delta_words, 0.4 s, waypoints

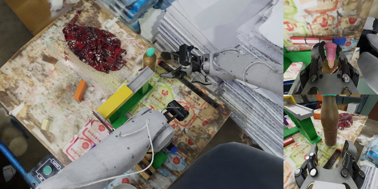R 74 947 441, -98 17 6, 6 0 100, 80. L 75 955 161, 19 98 5, 71 -10 -70, 32. Camera 998, 0 95 32, 100 0 0

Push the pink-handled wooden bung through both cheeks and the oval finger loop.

R right 0 open 1 L left 7 up 1 near 8 tipaway 0 close 32
